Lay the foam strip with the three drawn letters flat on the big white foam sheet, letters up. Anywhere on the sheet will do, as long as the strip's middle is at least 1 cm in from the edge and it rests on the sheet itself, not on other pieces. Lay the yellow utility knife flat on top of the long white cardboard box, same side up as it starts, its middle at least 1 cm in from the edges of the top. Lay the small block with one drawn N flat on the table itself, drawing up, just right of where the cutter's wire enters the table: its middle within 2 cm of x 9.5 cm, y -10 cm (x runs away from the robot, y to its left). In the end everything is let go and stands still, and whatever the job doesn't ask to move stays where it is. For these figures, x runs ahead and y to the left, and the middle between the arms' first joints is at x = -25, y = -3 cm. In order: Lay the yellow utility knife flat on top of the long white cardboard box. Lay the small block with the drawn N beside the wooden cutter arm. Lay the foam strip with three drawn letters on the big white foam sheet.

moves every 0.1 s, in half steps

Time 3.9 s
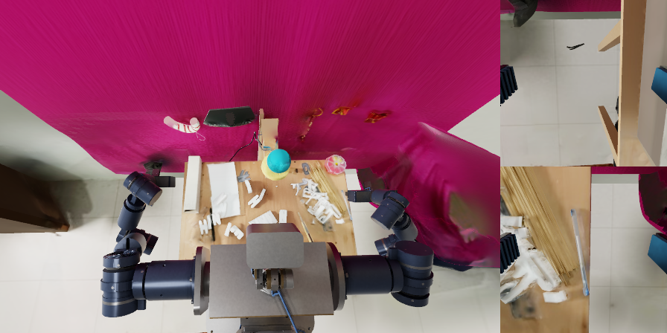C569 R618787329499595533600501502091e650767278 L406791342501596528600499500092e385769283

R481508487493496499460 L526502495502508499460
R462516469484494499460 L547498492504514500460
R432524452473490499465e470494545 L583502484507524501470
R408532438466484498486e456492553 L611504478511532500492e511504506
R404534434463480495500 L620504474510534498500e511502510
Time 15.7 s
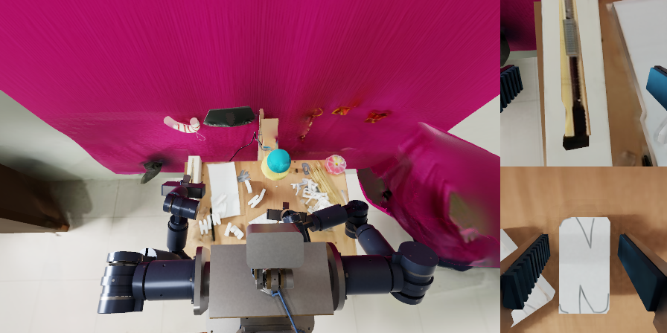C569 R540817313503597524600499490048e604759304 L438794344506587550599500488085e430781264

L541480508488552503500
L553480511485566505500
L543482511486552504500e477472576
L528488509493534503500e479480551
L513494505499518503500
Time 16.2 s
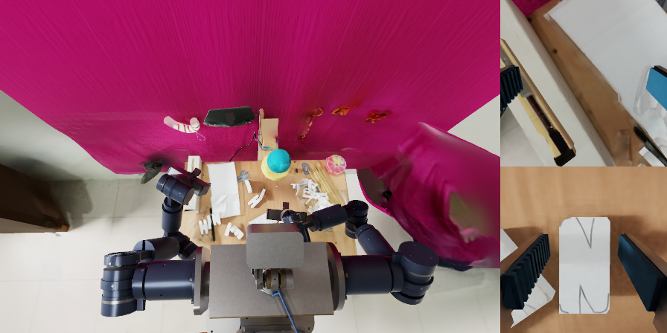C569 R540817313503597524600499490048e604759304 L448790346522591534584499446085e426775281

hold
hold
hold
hold
R500500500500500500476
R500500500500500500476
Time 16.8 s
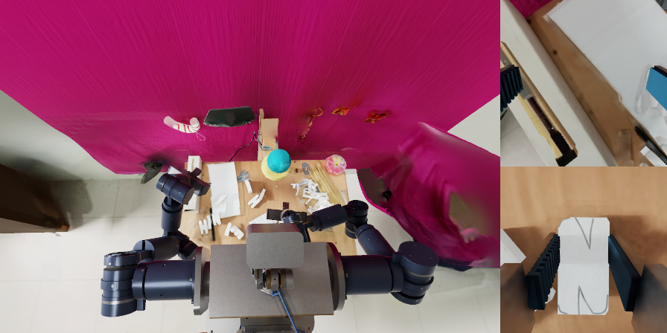C569 R540817313503597524599499490030e604758304 L448790347522591534584500446085e426775281

R500500500500500500493
hold
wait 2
R500480509500500500507
R499460516
R492464536503488501500
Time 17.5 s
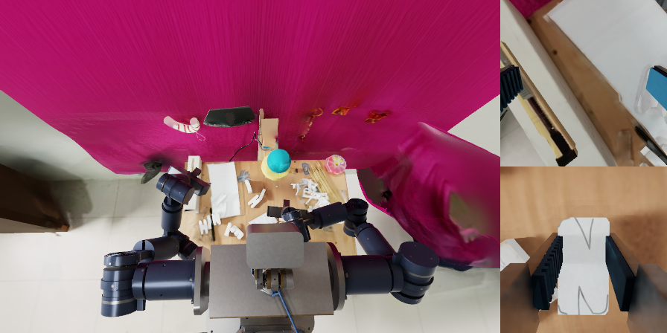C569 R540813316503597524600500491028e603757306 L448790347522591534584500446085e426775281

R487472554507476501500
R483484549512474501500
R481496540513474501500
R490498522507486501500
R498498505
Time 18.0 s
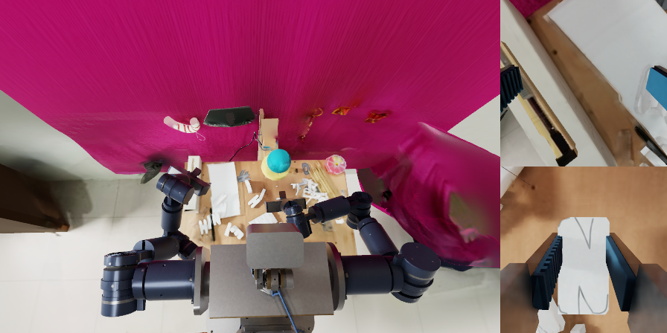C569 R536810325496595532600501510028e605752310 L448790347522591534584500446085e426775281

hold
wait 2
R494508511504490500500
R486514522509482500500
R477516537511478500500
R467516548512474501500
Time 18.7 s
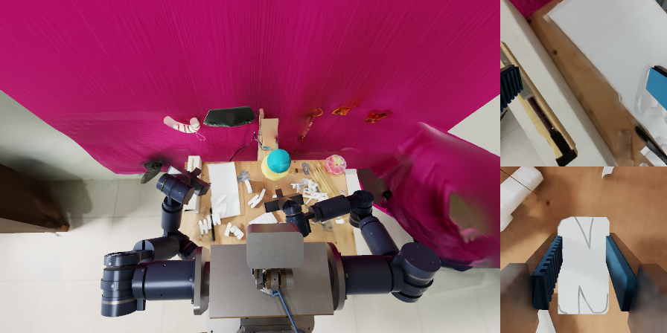C569 R532812331491593537597500525028e606751311 L448790347522591534584500446085e426775281

R478520534508482503500e506510493
R490526516503492501500e505522482
R495526504
R499520498
R500510500
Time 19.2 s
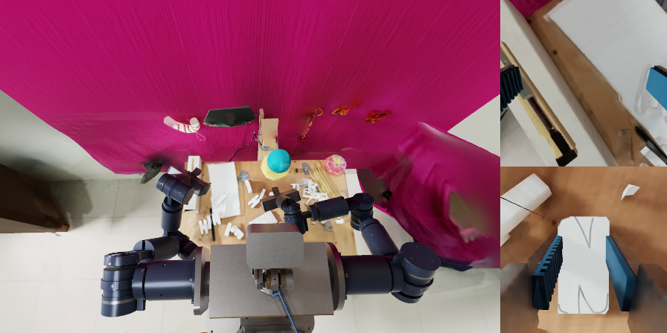C569 R529818335488591539595500531028e607753309 L448790347522591534584500446085e426775281

hold
hold
hold
R500500500500500500517 L524506485496504502500
R502500499500500500517 L546512470495508502500
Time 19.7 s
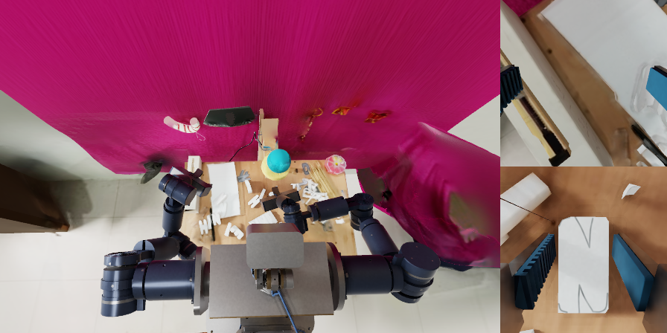C569 R529818335488591539595500530043e608753309 L451791344522592532583500444085e428775280

R507480490500502500505 L575522453493516503500
R510460484 L599530437491520504500
R549456478497512499500 L607532432491520504500
R588456476495522498500 L609532431491522504500e523502483
R616458474493526499500 L609530431490522507500e522498490
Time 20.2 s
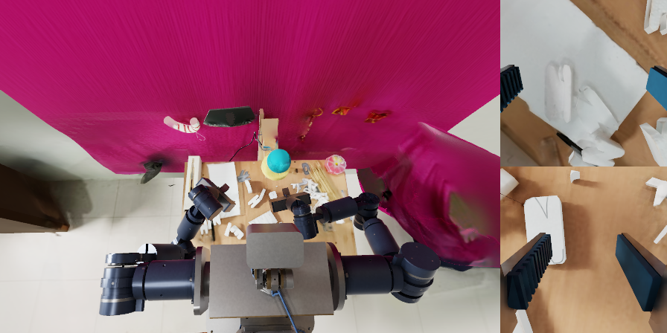C569 R543808330493592537598500519045e614753309 L478799327522595520571498430084e437776274

R631462474491532500500e575524472 L609530431491522509500
R603472480493526499500e556522473 L609530431492522506500
R570480484495516498500 L606532430492522506500
R533490491497508499500 L605530432493522508500
R508500499 L604528435493520508500
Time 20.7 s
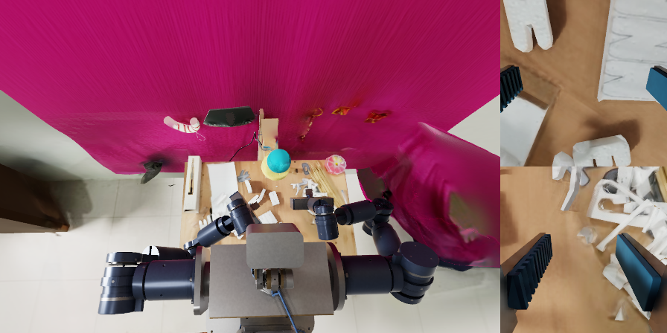C569 R563802326499594534600500503045e626757305 L507808309518598508556497417084e449773269

L579520451494514505500e552480479
L552514465495512504500
L527506483
L507500497
hold
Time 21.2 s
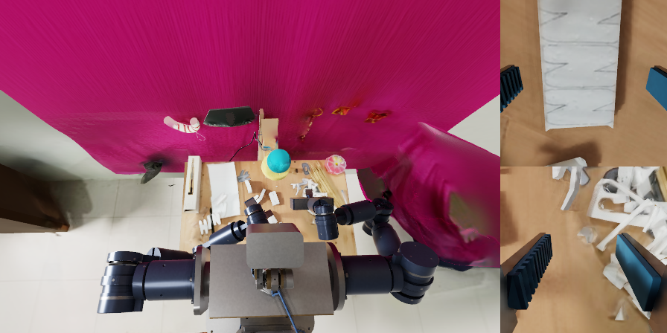C569 R563802326499594533600500503045e626757305 L517810302516599504550495413084e457770265

hold
L504522505505500496500
L510546508507498492500
L506542504
L501528502
L501512502
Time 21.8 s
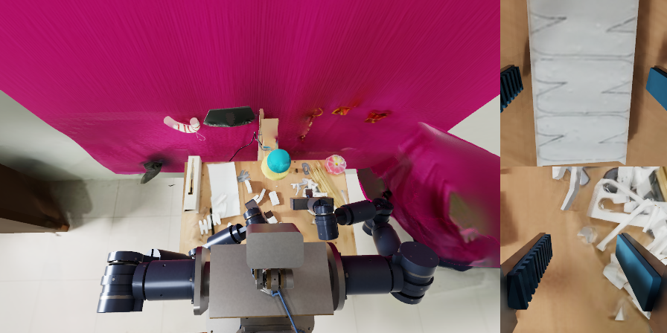C569 R563802326499594533600500503045e626757305 L519818304520598508550497413084e453773263

hold
hold
hold
L500500500500500500472
L500500500500500500472
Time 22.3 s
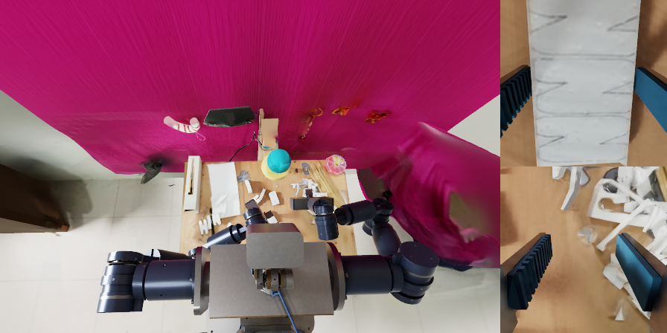C569 R563802326499594533600500503045e626757305 L519818304520598508550497413065e453773263

L500500500500500500490
L500500500500500500494
L500500500500500500494
L500500500500500500494
L499482503500500500504
L497462508
L480456529
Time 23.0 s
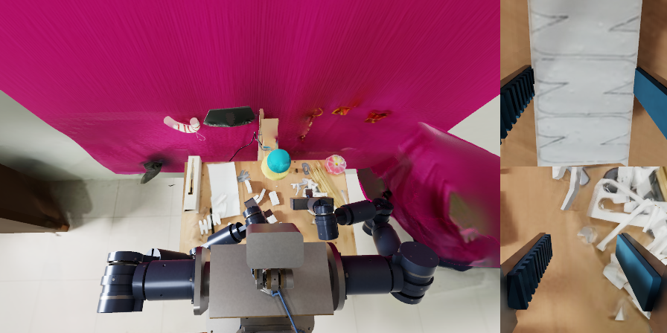C569 R563802326499594533600500503045e626757305 L517813305519598508550497414063e454772264

L463456550
L464470547
L469482543e479496545
L482490523e482498532
L494498507
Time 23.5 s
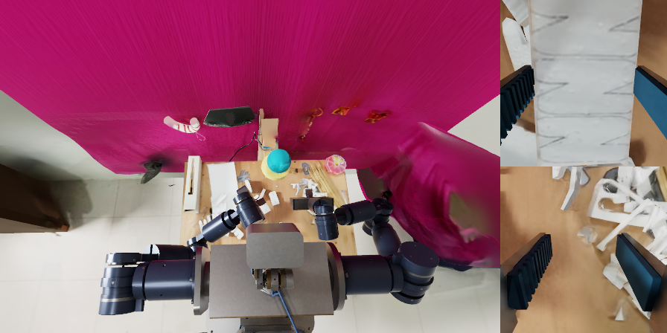C569 R563802326499594533600500503045e626757305 L510807315520598508550497414063e452770273

hold
hold
L484494518500502500500
L468488536
L446484564
L428478588501500502500e450486573
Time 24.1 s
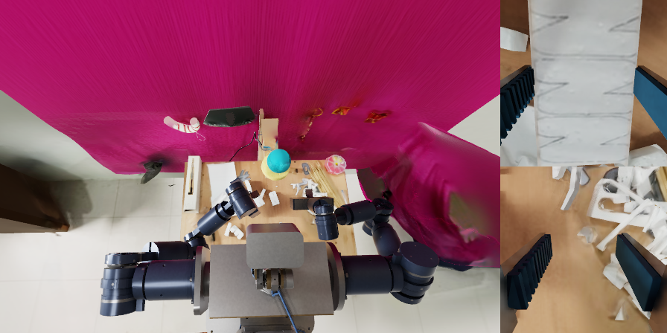C569 R563802326499594533600500503045e626757305 L502805325520598507549497413063e448769279

L419480596e434482583
L414484596
L413492594503500501500
L412500593
L421518578503498501500e428486539
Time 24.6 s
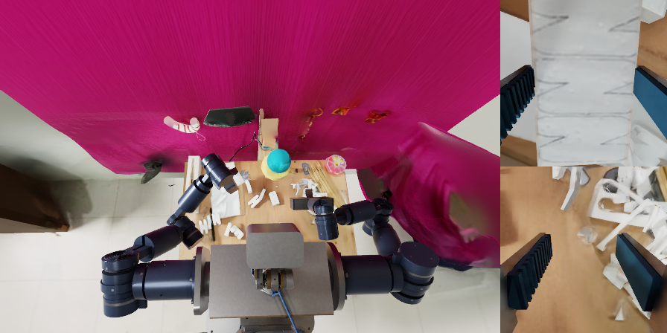C569 R563802326499594533600500503045e626757305 L479803350519598508549498413063e432764295

L428532564e430494525
L449546538
L473552517
L489540505
L496526502
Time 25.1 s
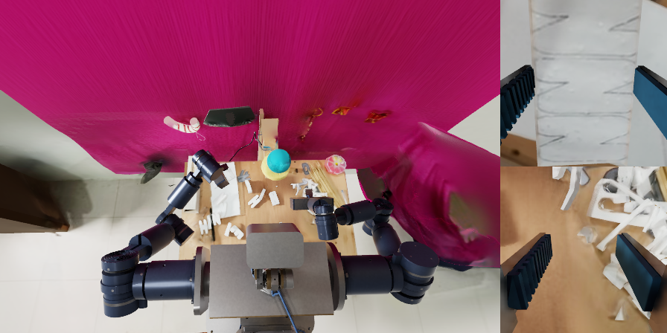C569 R563802326499594533600500503045e626757305 L470814357519598509550499413063e422765297

L500512500
hold
hold
hold
L500500500501500502522
L500502500501500502522
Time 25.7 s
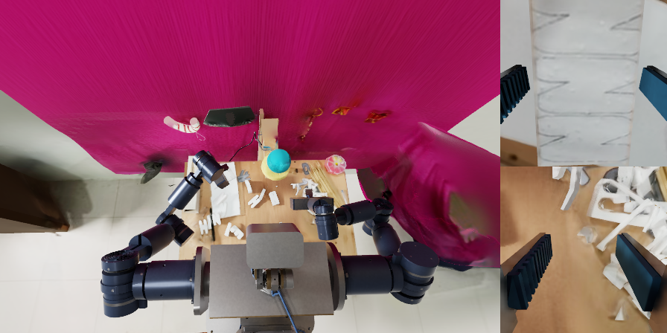C569 R563802326499594533600500503045e626757305 L470815357518598509550499413080e422766297

L500502500500500500509
hold
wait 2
L497478499
L497458497
L491436489506500493500
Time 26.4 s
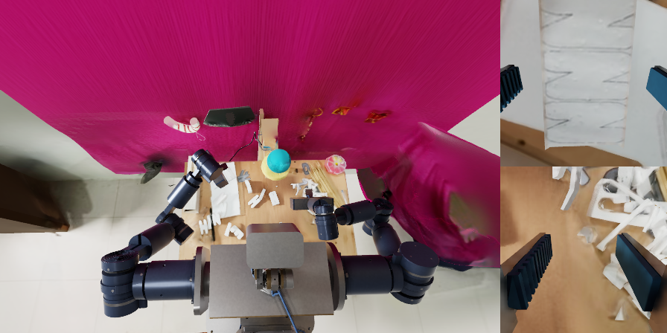C569 R563802326499594533600500503045e626757305 L469809357519598511549500413085e422765297

L486418478509500487500
L486434480508500488500
L489456485505500491500
L494480492
L499496498
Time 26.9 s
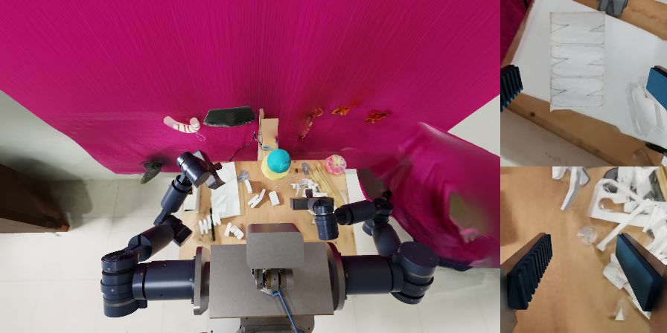C569 R563802326499594533600500503045e626757305 L467796353527595515549500413085e420766296

hold
hold
hold
hold
hold
